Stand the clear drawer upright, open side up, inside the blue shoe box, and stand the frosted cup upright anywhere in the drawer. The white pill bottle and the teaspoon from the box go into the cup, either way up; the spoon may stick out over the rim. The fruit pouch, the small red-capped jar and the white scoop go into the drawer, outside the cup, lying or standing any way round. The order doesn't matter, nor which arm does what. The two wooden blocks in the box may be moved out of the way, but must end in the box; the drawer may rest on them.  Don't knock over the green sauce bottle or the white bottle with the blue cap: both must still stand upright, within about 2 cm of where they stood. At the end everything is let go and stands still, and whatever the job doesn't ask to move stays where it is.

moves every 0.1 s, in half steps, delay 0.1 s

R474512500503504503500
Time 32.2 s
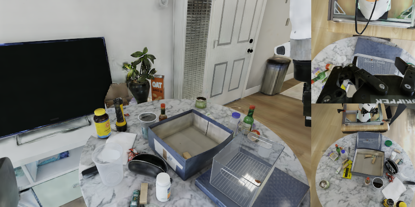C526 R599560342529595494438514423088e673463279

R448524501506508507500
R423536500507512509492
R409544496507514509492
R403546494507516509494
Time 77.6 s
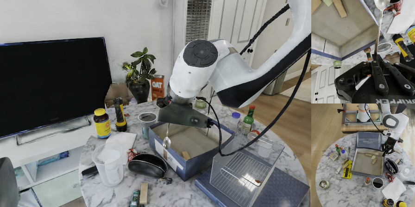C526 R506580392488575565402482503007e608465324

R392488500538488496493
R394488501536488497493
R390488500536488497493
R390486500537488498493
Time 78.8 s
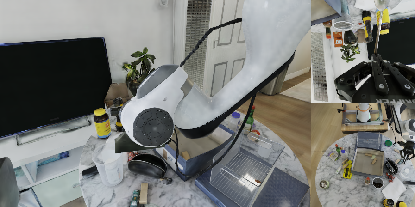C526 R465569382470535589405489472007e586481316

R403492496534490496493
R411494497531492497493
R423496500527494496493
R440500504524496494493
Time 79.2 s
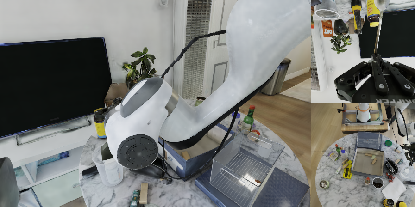C526 R453566379464522590407492464007e579489313

R448500505519498495493
R457502507517498494493
R460502508517500494493
R465502508516500493493
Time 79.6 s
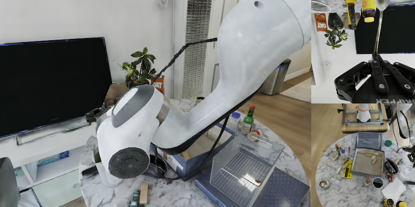C526 R447565378461516591408494461007e576494312

R467504506516500493493
R468504505516500493493
R470506505515500495493
R476506508513502494493
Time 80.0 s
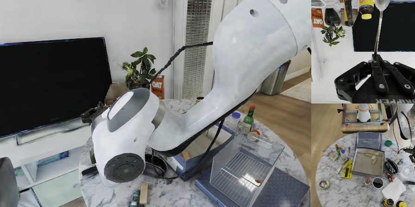C526 R444564378459512590409496459007e575496312

R482508508511502494493
R486510509509504493493
R489510511507504494493
R491510512507504494493
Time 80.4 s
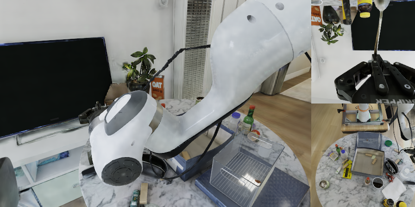C526 R442564377458510590409497459007e574498311

R492510510507504494493
R494510509504504495493
R495510507
R498506506
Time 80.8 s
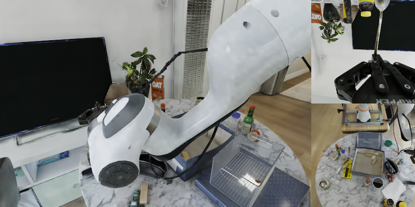C526 R441564378460509591409500459007e573500311

R499502504
hold
R503500503
R506502502
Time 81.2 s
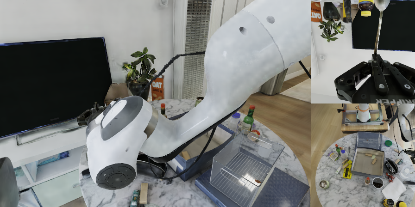C526 R440565379460508591408501460007e572502311

R506504500
R504504500
R503502497
hold
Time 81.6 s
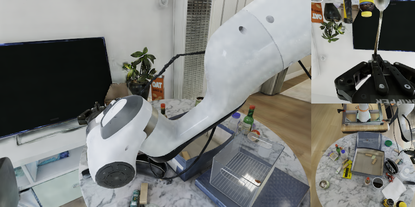C526 R441565379461508592408500460007e572502311

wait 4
R504516500
R504534500
R504552500
R502566501
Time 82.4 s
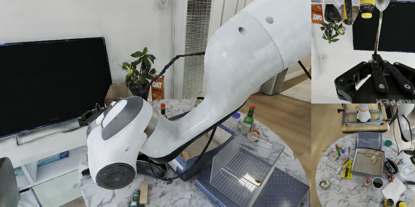C526 R441567379461509591408501460007e572502312

R500574500
R497576501
R496572500
R491568501504498506493
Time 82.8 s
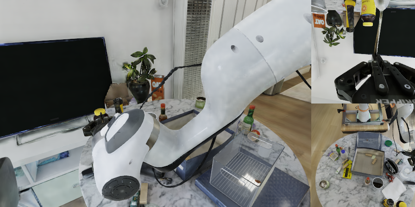C526 R443577379461511591408503461007e570506312

R487568499504498506493
R485568500505498509493
R485548500505498509493
R483542500507498509493
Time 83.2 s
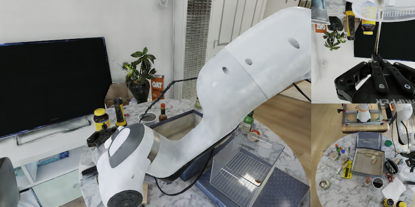C526 R444588378461513591408503461007e568511312

R483536500507498509493
R483534500507498509493
R483528500508498507493
R483524500508498507493
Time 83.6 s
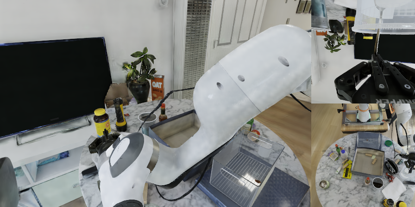C526 R444594378462513592408503461007e567516311

R484520498508496507493
R486518499507496509493
R486518499505496509493
R486516499508496507493
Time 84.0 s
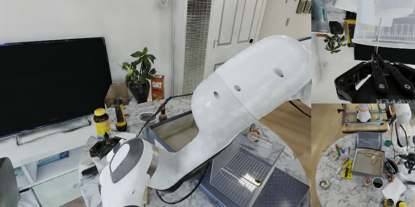C526 R444598378462513592408503461007e566519311

R484516498508496507493
R484510498508496507493
R485504500508496507493
R485500500507498509519
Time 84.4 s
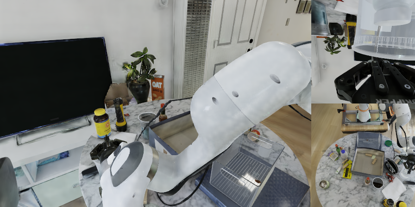C526 R444600378462513591408503461007e566521311

R485496500507498509519
R486496499507496509518
R487498499506496507509
R488500497507496505500
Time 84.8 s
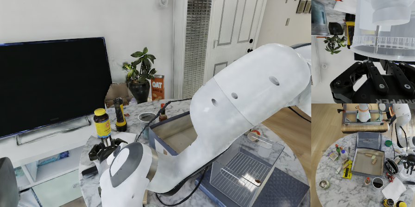C526 R443600378462512592408502461026e566522311

R492500499505498504500
R493498497
R495496496
R497496497
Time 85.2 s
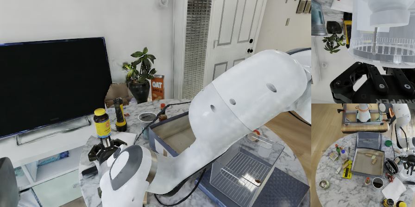C526 R442600378461509591408500460026e565524311

hold
hold
hold
hold
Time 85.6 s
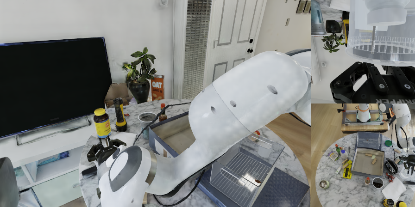C526 R442600378460508591408500460026e565524311

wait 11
R504474500
R503446499
R510422502488508502500
R520408504479514505500
R546424509465524506500
R568446514459528505500
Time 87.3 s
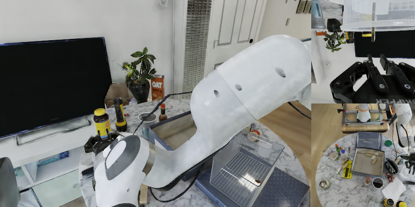C526 R442590379464511593407495464026e567518311

R584478520453530505500
R594500522452530507500
R597516521452530507500
R595524520451528511500
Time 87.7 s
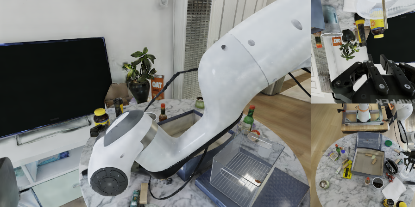C526 R452586383478528593403485481026e570506315

R590530516450528512500
R588532516449528514500
R587532513449530514491
R585532512448530516491
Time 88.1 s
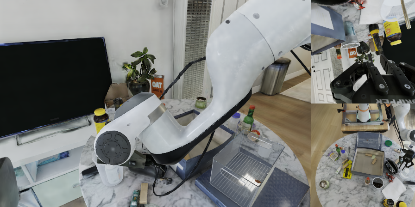C526 R465590387490547588402478501025e575499320

R584530510450530517486
R584530512450530517493
R584530510452530518487
R582528509452532518493
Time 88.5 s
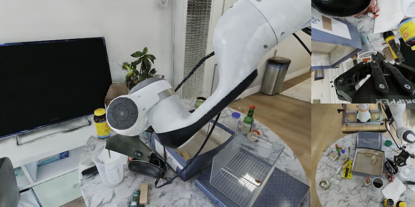C526 R477596391500566575406475522009e580493327

R581528508452532518492
R579526507452532518500
R578524509452530518500
R576524509452530518500
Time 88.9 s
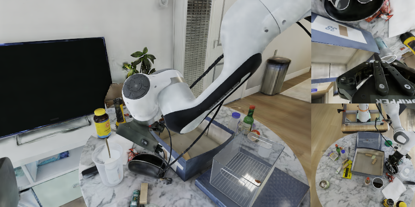C526 R489602395507581559414475544000e585488334

R576522509452530518500
R575522510452528518500
R574520510454528518500
R571518511454528518500
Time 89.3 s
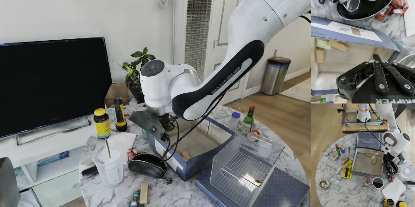C526 R501607398509592537424482563000e592485341

R548508504466520515500
R540504503471518514500
R533504498473516513500
R531504497476516512500
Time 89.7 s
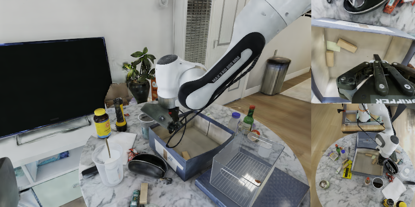C526 R511611401507598519434490574000e598483347

R525500501480512512500
R521498502483510510500
R516494502485510511500
R513494501486508509500
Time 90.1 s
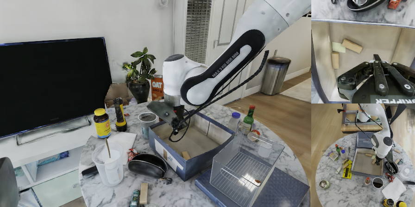C526 R516614402506599509439496579000e601483351

R510492502487508510500
R510492502487508510500
R509494504487508510500
R507494503490506509500
